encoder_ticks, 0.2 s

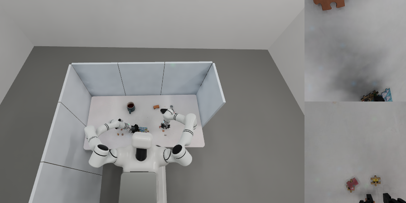R joints 60 84 -156 -72 -98 -61 -126, 336 -205 37, 0 0 -100, -8 -100 0, 24. L joints -37 -93 145 69 85 35 102, 323 55 13, 10 -58 -81, 84 -38 38, 0. Camera -163 -49 1430, 50 -2 -87, 0 -100 2
2727,2998,275,1231,927,1351,619,24,1630,995,3701,2829,3011,2450,3213,0

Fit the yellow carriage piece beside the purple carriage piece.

2724,2993,274,1229,927,1354,616,25,1630,995,3701,2829,3011,2450,3213,0
